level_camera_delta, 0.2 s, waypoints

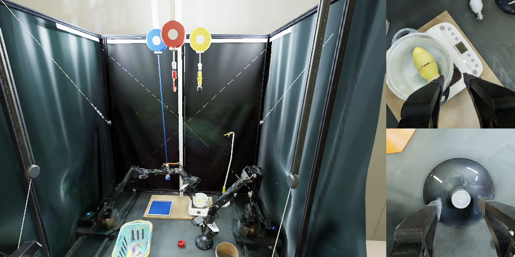R 82 987 927, -33 93 -17, -44 1 90, 49. L 6 890 1204, 48 82 -30, -57 3 -82, 25. Camera 1026, 0 28 96, 100 -1 0

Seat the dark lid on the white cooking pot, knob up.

R498505498500500500501 L500500500500500500501
